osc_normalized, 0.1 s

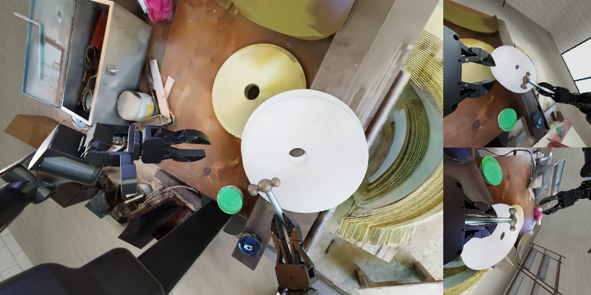R 231 -204 178, 55 71 -44, 83 -50 23, 19. L 291 71 248, 27 -62 -74, -93 3 -37, 40. Camera 468 -117 707, -30 28 -91, 48 -79 -40

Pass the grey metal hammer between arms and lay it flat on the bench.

[0.092, 0.146, 0.007, -0.059, -0.023, 0.110, 1.00, 0.000, 0.000, 0.000, 0.000, 0.000, 0.000, 0.24]
